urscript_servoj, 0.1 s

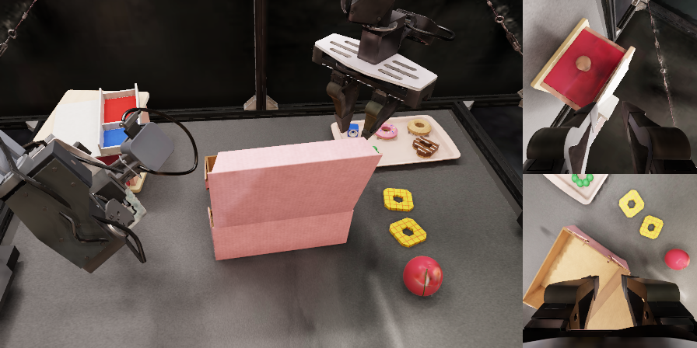R joints -20 5 7 0 77 120, 132 -106 179, 0 1 -100, -76 -64 -1, 25. L joints -9 9 47 60 93 -91, 153 267 132, 91 30 -27, 7 55 83, 25. Camera -314 55 530, 73 -6 -69, -8 -100 0
servoj([-0.3430, 0.0787, 0.1159, -0.0051, 1.3430, 2.0930]) # right
rq_move(153) # right
servoj([-0.1651, 0.1588, 0.8193, 1.0488, 1.6156, -1.5887]) # left
rq_move(154) # left

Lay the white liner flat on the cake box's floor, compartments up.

servoj([-0.2875, 0.0071, 0.2110, -0.0120, 1.3357, 2.0021]) # right
rq_move(150) # right
servoj([-0.1350, 0.1218, 0.7607, 1.0109, 1.5984, -1.6253]) # left
rq_move(148) # left
